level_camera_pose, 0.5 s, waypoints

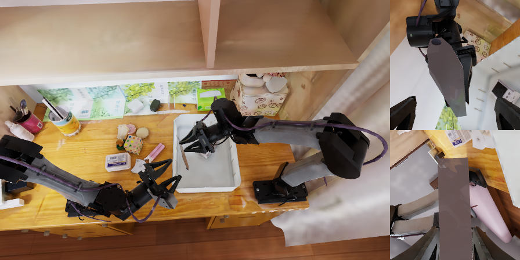R -35 670 330, -89 38 -23, 45 75 -48, 28. L -68 636 228, 77 -1 64, 32 87 -37, 70. Camera 858, 0 86 51, 100 0 0
R491667332411538477545575452028 L483659307577499564532587463070

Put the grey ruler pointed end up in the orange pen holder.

R490664332409534476542578454026 L484654306578493562540582458071
